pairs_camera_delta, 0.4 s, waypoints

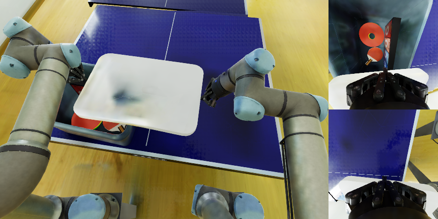R 171 -48 772, -32 28 91, -19 92 -35, 1. L -370 -139 833, 36 40 84, 19 -92 36, 0. Camera 979, -1 -50 -87

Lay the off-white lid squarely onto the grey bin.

R: position x=-30 y=-2 z=+1 rotation rx=-1.0 ry=-0.9 rz=-1.3 grip=-1 | L: position x=-24 y=-4 z=+2 rotation rx=-0.7 ry=-0.7 rz=-1.3
